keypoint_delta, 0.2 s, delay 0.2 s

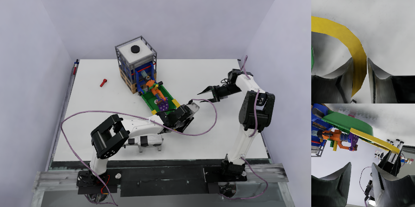R 264 842 549, -77 64 5, 26 39 -88, 36. L 162 899 417, 52 72 46, 69 -3 -73, 24. Camera 981, 2 86 52, 100 -2 0

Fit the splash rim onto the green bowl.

R500500500499498504501502496 L498502504482501517515499483
